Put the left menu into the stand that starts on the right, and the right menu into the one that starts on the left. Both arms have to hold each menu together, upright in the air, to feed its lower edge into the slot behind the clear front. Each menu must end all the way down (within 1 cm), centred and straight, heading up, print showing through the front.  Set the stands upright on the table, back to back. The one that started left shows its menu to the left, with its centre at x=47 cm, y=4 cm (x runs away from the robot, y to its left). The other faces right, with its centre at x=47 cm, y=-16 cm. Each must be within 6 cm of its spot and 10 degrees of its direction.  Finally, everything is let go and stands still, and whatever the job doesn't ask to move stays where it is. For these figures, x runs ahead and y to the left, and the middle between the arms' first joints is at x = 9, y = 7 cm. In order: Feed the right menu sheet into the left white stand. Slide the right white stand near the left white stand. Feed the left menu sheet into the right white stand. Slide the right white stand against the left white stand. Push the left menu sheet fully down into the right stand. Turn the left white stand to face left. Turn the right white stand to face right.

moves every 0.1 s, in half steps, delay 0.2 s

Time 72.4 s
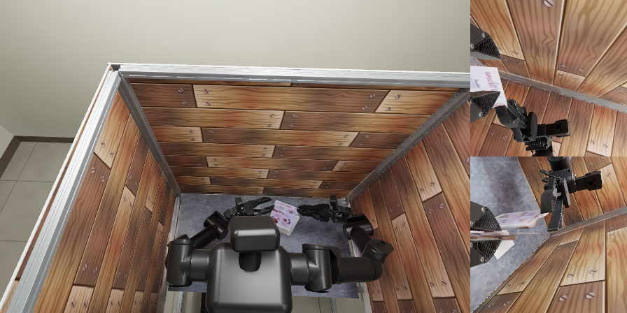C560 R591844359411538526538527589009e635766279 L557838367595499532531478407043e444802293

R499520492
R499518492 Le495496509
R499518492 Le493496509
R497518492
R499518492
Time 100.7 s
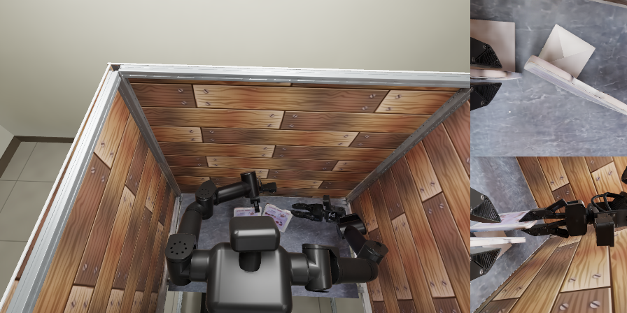C560 R584847360411537526537527589033e633770279 L538866365519595474506472404016e470768338

L501502496500500500487
L501502496498500500487
hold
hold
hold
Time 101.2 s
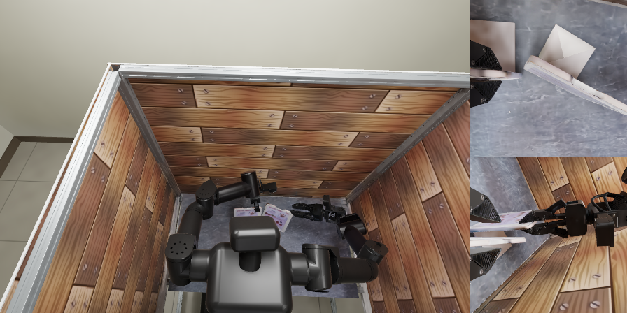C560 R584847360411537526537527589033e633770279 L538866365519595474506473404013e470768337

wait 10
L499488496
L499474496
L483478495502516500490
L468486493504530497490
L456496489502536500490
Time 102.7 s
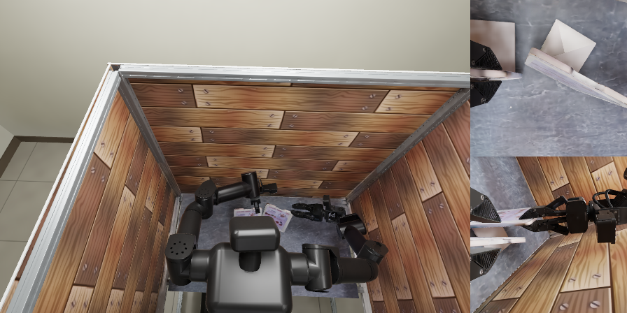C560 R584847360411537526537527589033e633770279 L538864362518594472503471404013e469767338

L456496491502536502490
L460494492502536502490
L464492492502538502490
L466492493504536501490
L468492493502536500490e476494504
